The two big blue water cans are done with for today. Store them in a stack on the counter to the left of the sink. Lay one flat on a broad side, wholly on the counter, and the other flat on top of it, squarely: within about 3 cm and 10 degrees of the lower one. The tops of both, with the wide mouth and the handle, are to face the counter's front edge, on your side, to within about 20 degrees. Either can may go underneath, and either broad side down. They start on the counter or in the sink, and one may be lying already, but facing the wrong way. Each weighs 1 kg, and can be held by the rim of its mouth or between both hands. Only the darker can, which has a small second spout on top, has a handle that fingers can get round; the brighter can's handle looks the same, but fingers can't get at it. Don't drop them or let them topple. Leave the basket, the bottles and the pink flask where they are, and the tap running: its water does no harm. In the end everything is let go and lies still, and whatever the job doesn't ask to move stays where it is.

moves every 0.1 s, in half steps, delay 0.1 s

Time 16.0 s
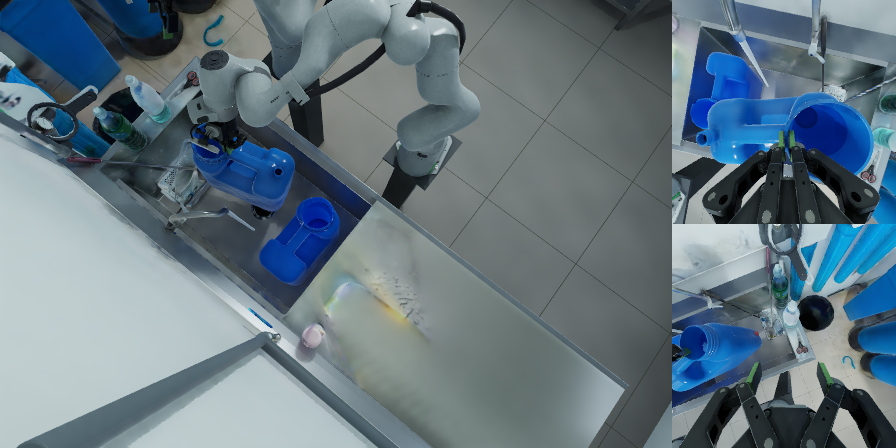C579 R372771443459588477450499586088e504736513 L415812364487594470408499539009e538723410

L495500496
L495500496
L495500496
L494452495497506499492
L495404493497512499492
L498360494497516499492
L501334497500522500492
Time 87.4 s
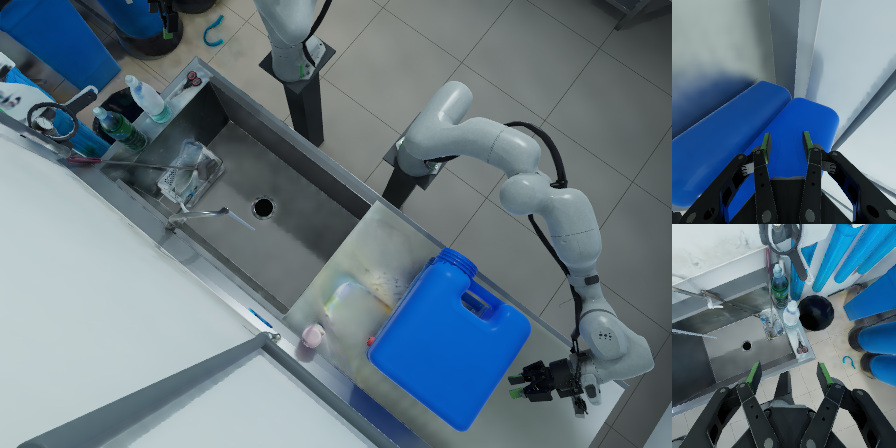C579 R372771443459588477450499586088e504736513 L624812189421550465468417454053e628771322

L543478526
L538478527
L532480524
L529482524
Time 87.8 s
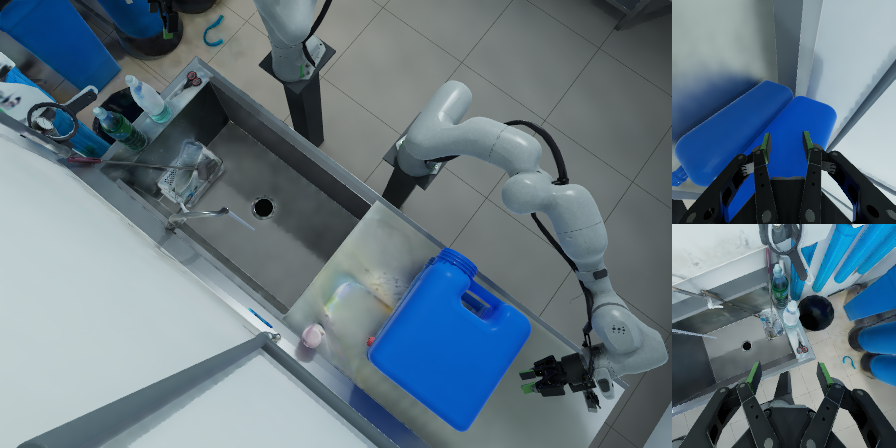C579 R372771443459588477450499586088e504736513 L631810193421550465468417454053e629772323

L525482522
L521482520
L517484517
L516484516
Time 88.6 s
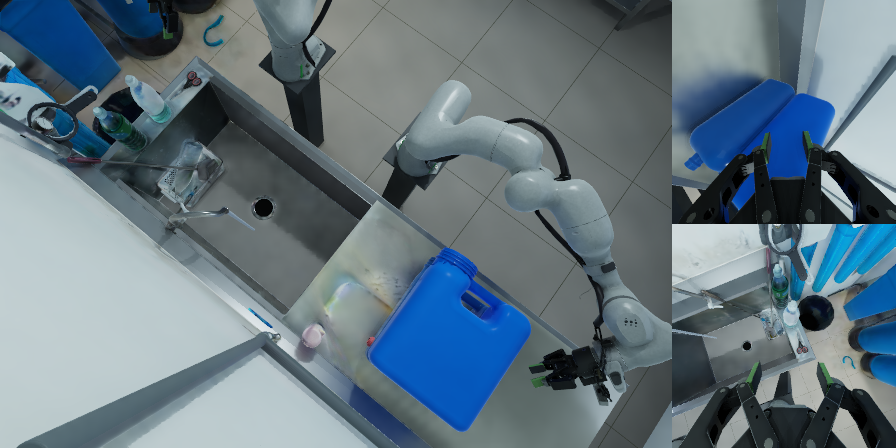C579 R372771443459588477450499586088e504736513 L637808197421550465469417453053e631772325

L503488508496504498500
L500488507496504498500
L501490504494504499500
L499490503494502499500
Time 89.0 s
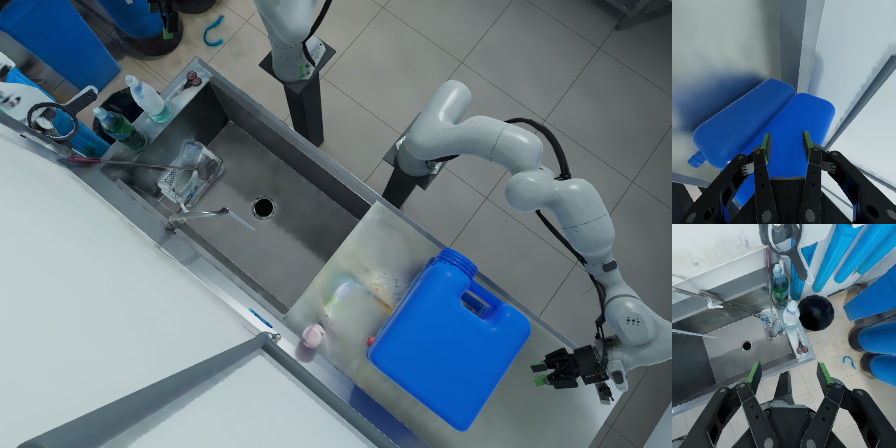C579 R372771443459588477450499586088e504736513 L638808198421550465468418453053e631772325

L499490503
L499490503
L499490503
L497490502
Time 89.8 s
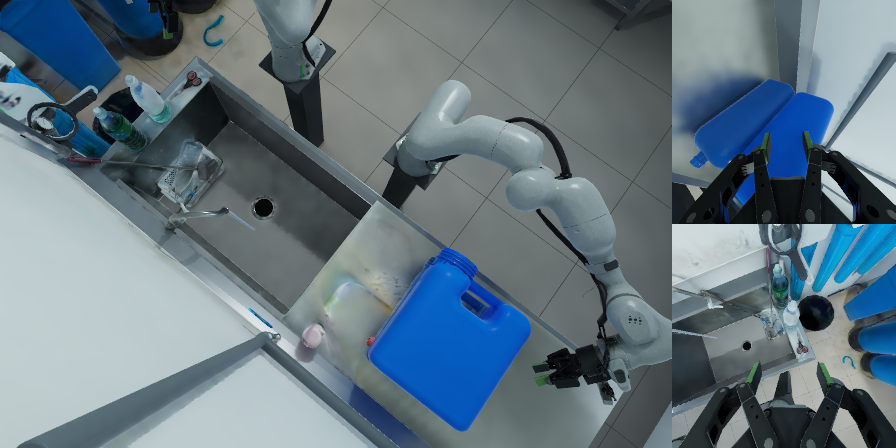C579 R372771443459588477450499586088e504736513 L639806198421550465467417455053e632771325

hold
hold
hold
hold
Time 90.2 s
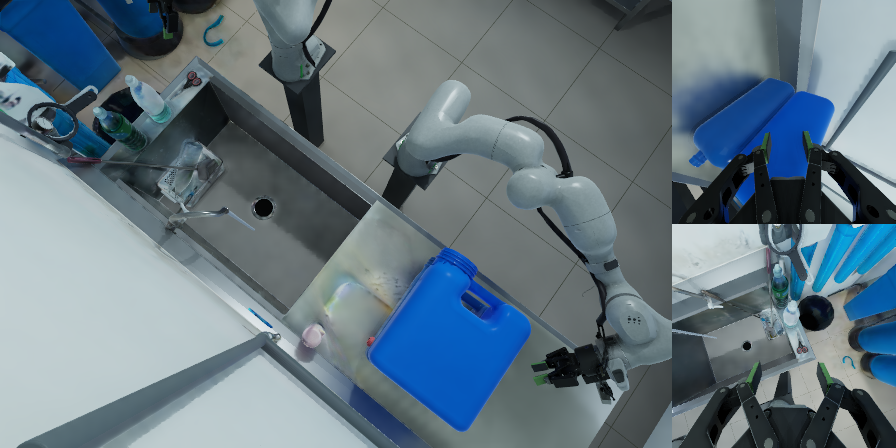C579 R372771443459588477450499586088e504736513 L638806199421550465467417455053e632770326

hold
hold
hold
hold
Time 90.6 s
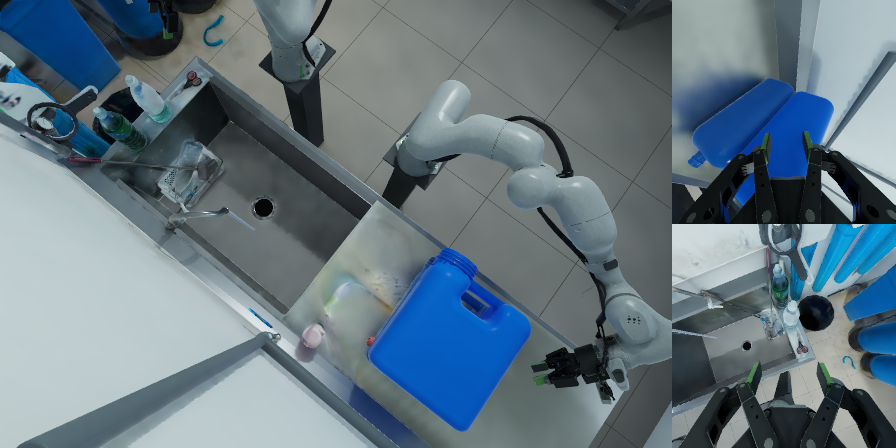C579 R372771443459588477450499586088e504736513 L638806198421550465468417455053e632770326

hold
hold
hold
hold
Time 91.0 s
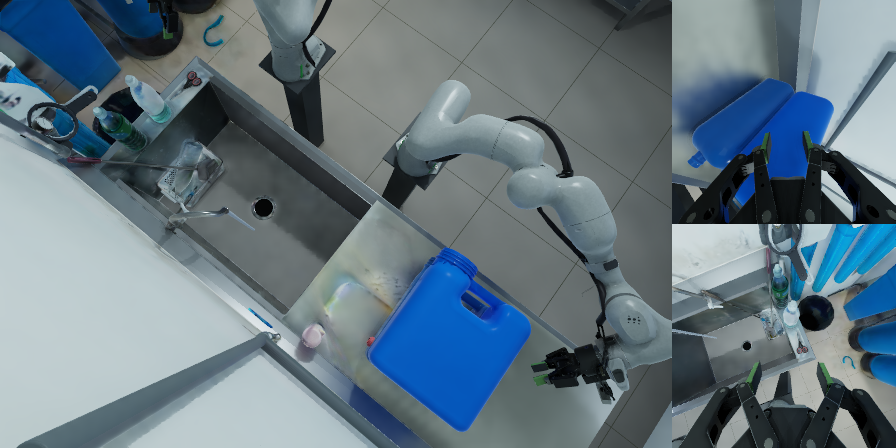C579 R372771443459588477450499586088e504736513 L638806198421550465468417455053e632770326

hold
hold
hold
hold
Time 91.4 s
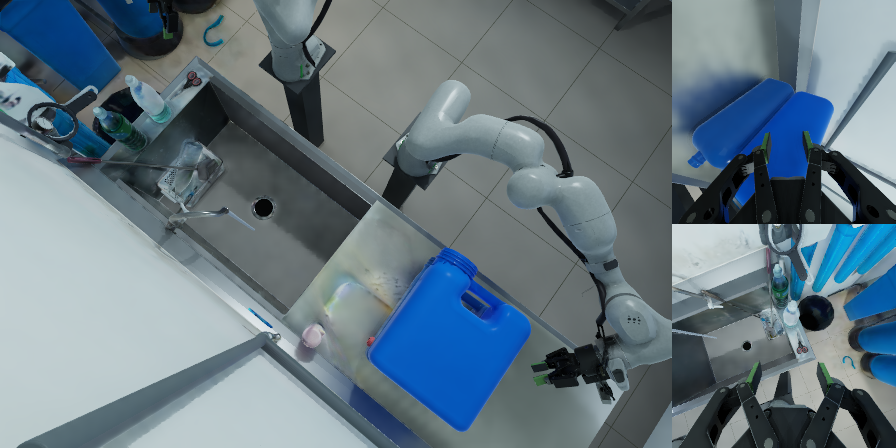C579 R372771443459588477450499586088e504736513 L638806198421550465468417455053e632770326

done
